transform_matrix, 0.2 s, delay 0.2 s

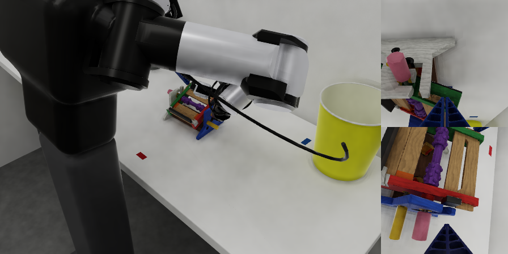R 404 -86 115, 35 67 -65, 74 23 63, 0. L 436 100 108, 2 -43 -90, 100 5 0, 4. Camera -364 -746 822, 54 56 -62, 72 -70 -1
right matrix: -0.573 0.740 0.351 0.404 0.706 0.229 0.670 -0.086 0.415 0.632 -0.654 0.115; gripper: 0.000
left matrix: -0.041 0.999 0.021 0.436 0.903 0.046 -0.428 0.100 -0.428 0.002 -0.904 0.108; gripper: 0.004

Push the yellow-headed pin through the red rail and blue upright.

right matrix: -0.566 0.745 0.354 0.396 0.717 0.233 0.657 -0.116 0.407 0.625 -0.666 0.094
left gripper: 0.003
